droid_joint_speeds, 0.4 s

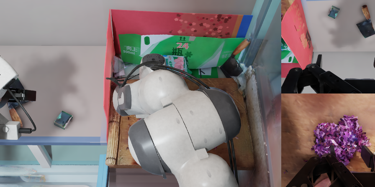R joints 44 27 -23 -126 19 150 4, 519 -67 72, 0 0 -100, -3 100 0, 51. L joints 2 -64 9 -160 3 127 5, 351 302 449, 50 -2 -86, 1 100 -2, 88. Camera -130 -59 1227, 54 3 -84, 5 -100 0

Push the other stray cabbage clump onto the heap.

[0.00, 0.00, -0.01, 0.00, 0.00, -0.01, 0.00, 0.42, 0.00, 0.00, 0.00, 0.00, 0.00, 0.00, 0.00, 0.00]
